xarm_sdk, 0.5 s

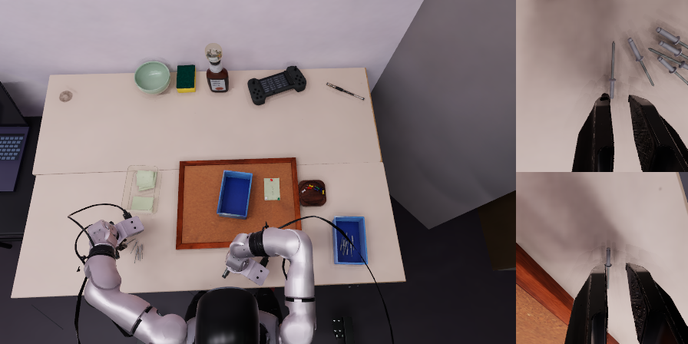R 181 0 27, -1 0 -100, -86 51 1, 15. L 255 359 25, -3 0 -100, -84 -54 3, 13. Camera 67 -46 1130, 35 -2 -94, -3 -100 1
right.set_servo_cartesian([181.2, 0.1, 26.7, 179.4, -0.2, -120.6])
right.set_gripper_position(155)
left.set_servo_cartesian([254.7, 358.7, 24.8, 178.6, 0.8, -57.6])
left.set_gripper_position(139)

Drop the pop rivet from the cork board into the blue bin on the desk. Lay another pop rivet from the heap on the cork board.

right.set_servo_cartesian([183.4, -2.4, 9.1, 180.2, 0.1, -119.5])
right.set_gripper_position(163)
left.set_servo_cartesian([257.1, 359.7, 9.1, 179.6, 0.4, -57.3])
left.set_gripper_position(137)
